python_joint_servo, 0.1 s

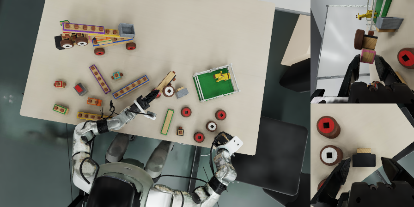R joints -4 -62 -25 11 85 69 -29, 235 -403 30, 42 -27 -86, -52 -85 1, 72. L joints -50 35 -62 -5 38 25 1, 373 -35 115, 78 -62 -8, -6 5 -100, 33. Camera 268 -50 935, 7 1 -100, 25 -97 0
right.servo_j([-0.072, -1.080, -0.432, 0.193, 1.477, 1.203, -0.512])
right.gripper.move(0.072)
left.servo_j([-0.870, 0.608, -1.075, -0.079, 0.666, 0.435, 0.010])
left.gripper.move(0.033)

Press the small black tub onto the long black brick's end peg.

right.servo_j([-0.096, -1.071, -0.384, 0.224, 1.427, 1.171, -0.463])
left.gripper.move(0.000)
